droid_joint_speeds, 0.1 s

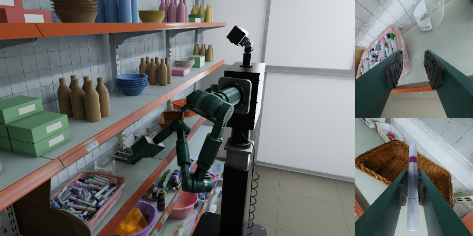R joints 92 -56 -74 -116 -130 -68 146, 461 -430 135, 70 42 -57, 67 -67 33, 15. L joints 75 81 -56 -124 29 109 -12, 408 421 134, 70 25 -67, -18 -84 -50, 32. Camera -225 1396 779, 35 -87 -34, -93 -37 0

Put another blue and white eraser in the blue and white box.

[-0.09, 0.01, 0.13, 0.02, 0.03, 0.00, 0.05, 1.00, 0.00, -0.05, -0.17, -0.03, -0.11, 0.06, 0.00, 0.60]
